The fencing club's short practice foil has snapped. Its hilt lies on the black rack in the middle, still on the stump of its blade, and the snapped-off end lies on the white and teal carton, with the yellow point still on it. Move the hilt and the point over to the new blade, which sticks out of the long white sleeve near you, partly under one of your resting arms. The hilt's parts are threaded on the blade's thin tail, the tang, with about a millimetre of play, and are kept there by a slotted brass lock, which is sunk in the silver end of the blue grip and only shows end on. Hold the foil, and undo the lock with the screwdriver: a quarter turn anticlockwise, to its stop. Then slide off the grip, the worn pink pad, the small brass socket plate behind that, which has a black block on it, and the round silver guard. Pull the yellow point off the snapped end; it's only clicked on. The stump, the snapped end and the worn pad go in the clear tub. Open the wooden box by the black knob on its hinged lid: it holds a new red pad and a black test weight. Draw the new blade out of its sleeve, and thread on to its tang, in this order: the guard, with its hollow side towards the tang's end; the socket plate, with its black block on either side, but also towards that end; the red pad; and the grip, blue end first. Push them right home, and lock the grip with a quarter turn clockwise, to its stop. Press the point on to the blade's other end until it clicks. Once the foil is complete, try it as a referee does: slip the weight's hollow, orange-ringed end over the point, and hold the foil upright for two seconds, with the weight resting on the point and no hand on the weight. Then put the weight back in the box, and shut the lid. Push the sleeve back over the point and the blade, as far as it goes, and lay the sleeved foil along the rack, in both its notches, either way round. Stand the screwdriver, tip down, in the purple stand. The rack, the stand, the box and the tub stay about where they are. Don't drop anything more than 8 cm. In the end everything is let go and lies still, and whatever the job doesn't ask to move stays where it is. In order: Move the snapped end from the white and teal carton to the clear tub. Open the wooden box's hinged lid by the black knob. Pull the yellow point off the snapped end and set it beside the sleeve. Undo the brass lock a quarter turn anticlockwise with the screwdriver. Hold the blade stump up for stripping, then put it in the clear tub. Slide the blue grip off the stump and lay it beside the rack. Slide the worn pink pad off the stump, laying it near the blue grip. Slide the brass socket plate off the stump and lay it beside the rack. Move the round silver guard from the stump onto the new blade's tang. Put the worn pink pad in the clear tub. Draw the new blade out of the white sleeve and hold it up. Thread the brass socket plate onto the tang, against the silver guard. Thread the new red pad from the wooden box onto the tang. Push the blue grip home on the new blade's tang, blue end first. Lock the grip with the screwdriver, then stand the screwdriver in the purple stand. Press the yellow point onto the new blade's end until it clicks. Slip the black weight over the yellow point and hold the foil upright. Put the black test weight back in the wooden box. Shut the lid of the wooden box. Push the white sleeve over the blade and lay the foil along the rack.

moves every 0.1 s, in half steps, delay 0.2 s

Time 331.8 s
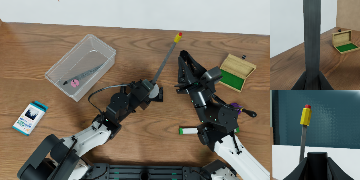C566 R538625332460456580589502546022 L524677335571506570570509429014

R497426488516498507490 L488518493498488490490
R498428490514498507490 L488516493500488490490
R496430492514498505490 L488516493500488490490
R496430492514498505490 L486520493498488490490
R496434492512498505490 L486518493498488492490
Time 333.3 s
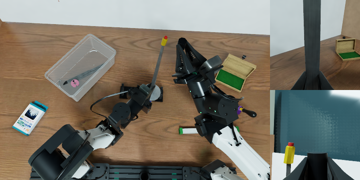C566 R535615334460450577588501547022 L523680333565498576576501435014

R506490494
R504492494
R504494496
R502496498
hold
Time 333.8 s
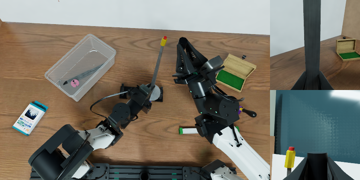C566 R535614333460449576588501547022 L523680333565498576576501435014

hold
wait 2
R496480500498500500490
R494462502496500502490
R492436502496500504490
R492424504496500506490
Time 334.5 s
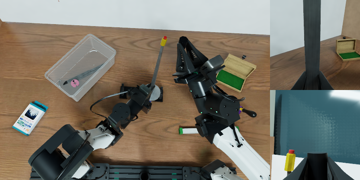C566 R534612333460450577589501546022 L523680333565498576576501435014

R472432509496500506490
R453450516494500506490
R447498527490500500490
R458534534488504497490
R470544532488506495490
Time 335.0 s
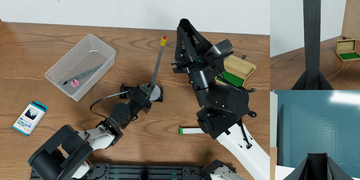C566 R529594332461446575587505548022 L523680333565497576576501435014

R475538527492504494490
R479534523494502496490
R479536521494502494490
R479536521492502494490
R483542519494500494490
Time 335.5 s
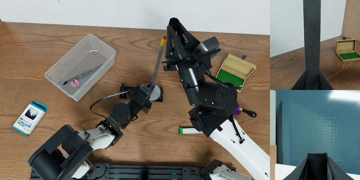C566 R525596334463448577588506547022 L523680333565497576576501435014

R487544515496500496490
R487546517494500496490
R483556523490500493490
R481556523490500491490
R481554523490500491490
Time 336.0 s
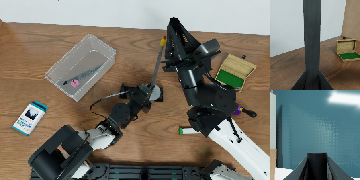C566 R525595333464445575588507547022 L523680333565497576576501435014

R481554523490500491490
R481554523490500491490
R483546521490500493490
R491526512494500496490
R496510504
